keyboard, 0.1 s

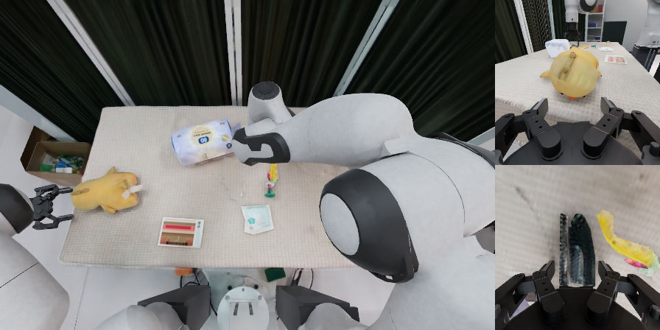R 51 811 402, 0 100 -1, 35 -1 -94, 69. L -588 810 197, 92 27 27, 28 0 -96, 85. Camera 831, 1 92 39, 100 -1 0

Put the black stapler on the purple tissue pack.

R> r1 x4 L> a6 r14 s1
